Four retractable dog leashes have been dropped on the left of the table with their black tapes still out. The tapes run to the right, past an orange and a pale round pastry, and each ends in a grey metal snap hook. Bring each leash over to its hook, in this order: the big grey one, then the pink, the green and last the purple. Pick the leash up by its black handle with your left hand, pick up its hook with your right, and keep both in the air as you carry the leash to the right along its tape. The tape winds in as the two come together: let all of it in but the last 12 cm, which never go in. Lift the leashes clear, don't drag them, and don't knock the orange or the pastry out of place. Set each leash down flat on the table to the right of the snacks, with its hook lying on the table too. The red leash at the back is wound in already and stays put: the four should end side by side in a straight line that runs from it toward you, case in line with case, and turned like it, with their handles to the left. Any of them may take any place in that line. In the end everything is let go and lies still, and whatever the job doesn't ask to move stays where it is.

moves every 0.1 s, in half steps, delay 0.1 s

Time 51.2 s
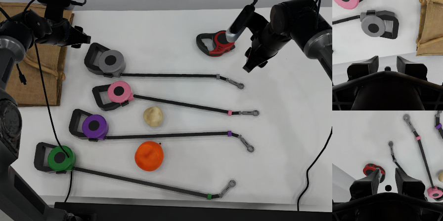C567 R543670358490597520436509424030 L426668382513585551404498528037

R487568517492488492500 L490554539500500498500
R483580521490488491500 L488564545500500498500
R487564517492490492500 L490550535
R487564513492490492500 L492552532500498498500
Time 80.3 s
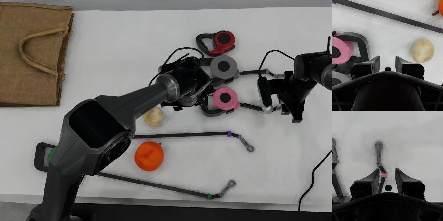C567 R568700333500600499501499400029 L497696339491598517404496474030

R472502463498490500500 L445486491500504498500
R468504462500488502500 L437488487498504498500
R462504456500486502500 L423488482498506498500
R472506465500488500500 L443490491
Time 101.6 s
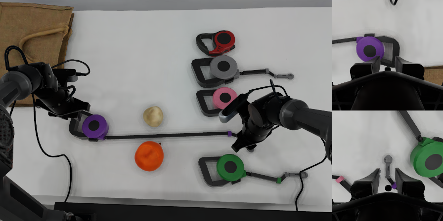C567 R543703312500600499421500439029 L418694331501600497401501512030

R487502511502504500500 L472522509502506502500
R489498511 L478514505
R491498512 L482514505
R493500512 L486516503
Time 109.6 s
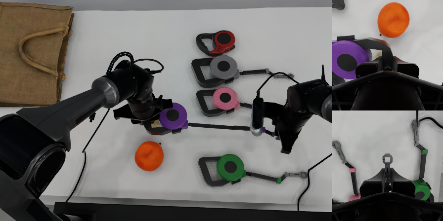C567 R561694311501600495476495403008 L474685323498600499402498481019

R529490519508476502492 L591500485498488498490
R521490519508482502492 L572500488500492498490
R521492519508484502492 L572504488500492498490
R523496519508486502492 L577508488500492498490
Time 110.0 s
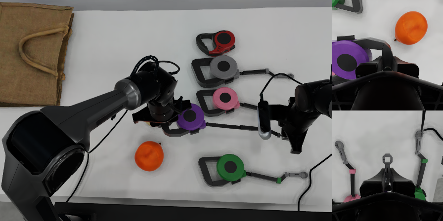C567 R565694312501600495487495401008 L486686321498600499403498476019

R527500519508484502492 L591512487500492498490
R521498517508488502492 L572508488
R519506517506494502492 L568516491
R519514517 L572524492
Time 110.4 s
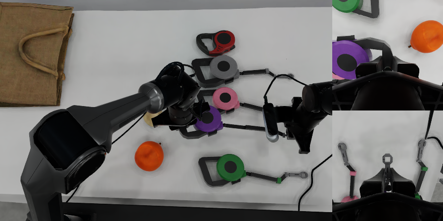C567 R569695312500600496496496400008 L498689319498600500404498472019

R521520517 L578530492
R519528515 L574542490
R515534515 L564548491
R509524516 L544534494
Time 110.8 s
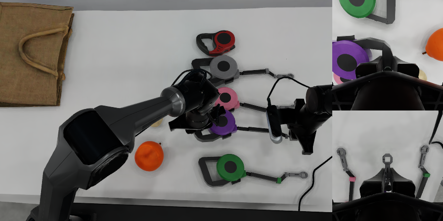C567 R572699312500600496496496400008 L507695319497600499404497471019

R505526516 L534534496
R501526516 L530534500
R501524514 L528530503502502494490
R501520514 L524528501502502494490
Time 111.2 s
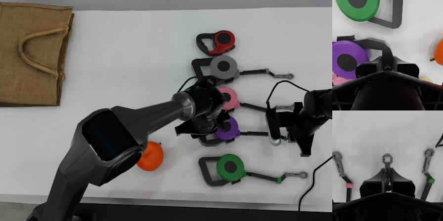C567 R572705312500600496496496400008 L509703317495600498404494471019

R501516514 L522522501502502494490
R499510514 L522514501502502494490
R499510514 L518514499502502494490
R499510514 L518514499502502494490
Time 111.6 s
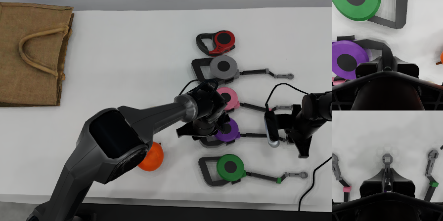C567 R572708312500600497496497400008 L510706318495600498404495471019

R501508514 L518512499
R501506514 L514514497
R499506514 L512516495
R499508514 L512516495
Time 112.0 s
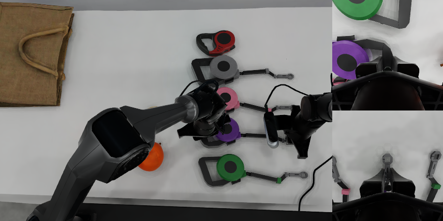C567 R572710312500600497496497400008 L511708318496600499404496471019

R501506514 L512514495
R501502514 L512508495
R501500512 L512504495
R501498512 L512502495
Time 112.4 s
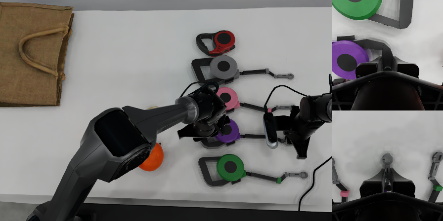C567 R572711312499600497496497400008 L511710318496600499404496471019

R499498512 L512502495
R499498514 L510502495
R501498512 L506502498
R501496512
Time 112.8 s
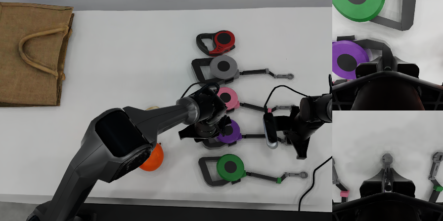C567 R572711313499600497496497400008 L512710318498600499404497471019

R501496512
R501496510
R500498508
hold
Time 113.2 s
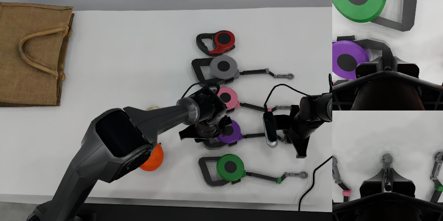C567 R572711314499600498496498400008 L512710318498600499404498471019

hold
hold
R500500500500500500514 L500500500500500500514
R500500500500500500509 L500500500500500500510
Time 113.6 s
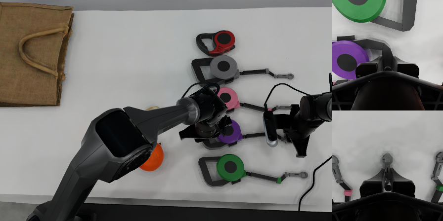C567 R572711314499600498496498400010 L512710318498600499404498472020

R500500500500500500506 L500500500500500500508
hold
hold
hold
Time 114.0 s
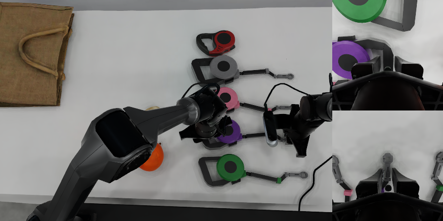C567 R572711314499600499496499400017 L512710318498600499404498472028

R500482498 L498480500
R500464498 L498460500
R500442500500500500513 L500436500
R500428498500500500513 L500418500
R502424494498500498507 L496410498
R505422490 L492408496
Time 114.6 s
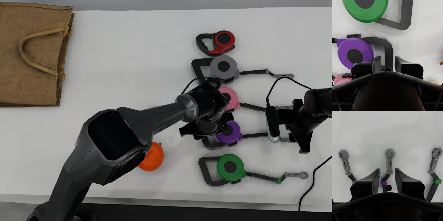C567 R572703315499600501496500400029 L513702318499600499404499472028

R515422483 L471410489
R525420477 L455410484
R535434472 L435426479
R540448468 L419446474
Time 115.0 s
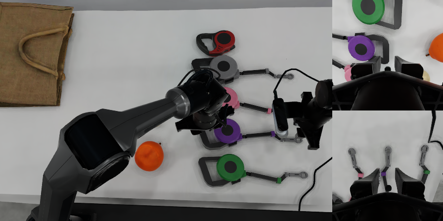C567 R574689314498600501494500400029 L509686316500600500404500473028

R544458466 L411460474
R533472472 L435474483
R532482466496496498500 L437480485
R534490462494496498500 L435484483
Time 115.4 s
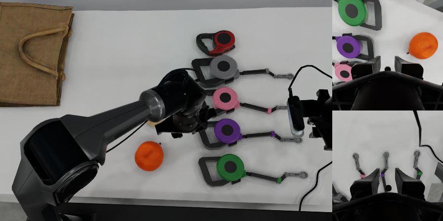C567 R580684312498600502494502400029 L497681312498600499404498473028

R536490460494496498500 L431488483
R528494465494496498500 L445490489
R522496469496496498500 L456492492
R519498471496496498500 L462494494
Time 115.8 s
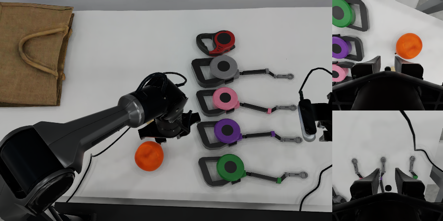C567 R585683309498600502494502400029 L488680309498600498404497473028

R517498471496496498500 L466494496
R515498475 L470494496
R511498477 L478496499
R509500480 L480496499
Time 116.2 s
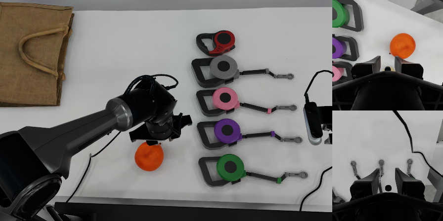C567 R587682307498600502494502400029 L484679307498600498404498473028

R509500478494498498500 L480498499
R509500478494498498500 L478498499
R509500478494498498500 L478498499
R509500476496496498500 L480496499
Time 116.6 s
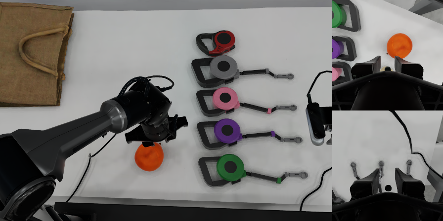C567 R588682307498600502493502400029 L482679307498600498404498473028

R507500478496496498500 L484496501
R505500480496496498500 L490496503
R503500484 L492498502
R503500484 L494498502
